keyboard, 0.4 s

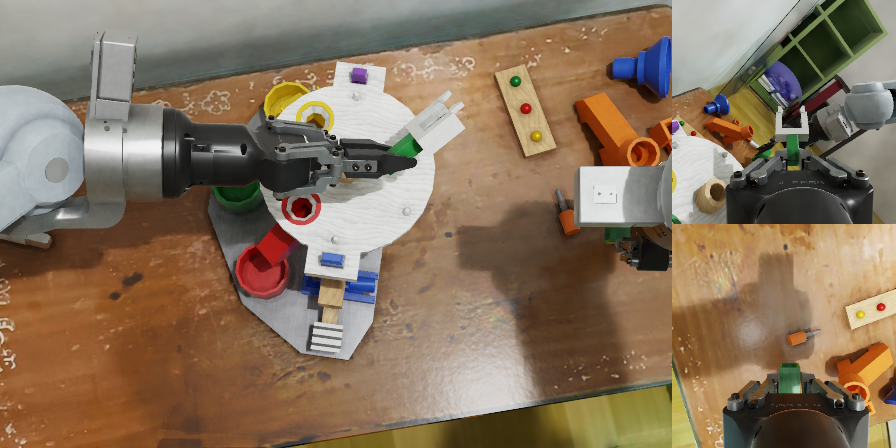R 270 799 179, 7 99 12, 4 -12 99, 25. L 40 628 201, 98 21 4, 19 -77 -61, 14. Camera 864, -2 97 23, 100 2 0

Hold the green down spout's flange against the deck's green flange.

R> a22 r30 w11 i6 q15 l3 x25 L> x14
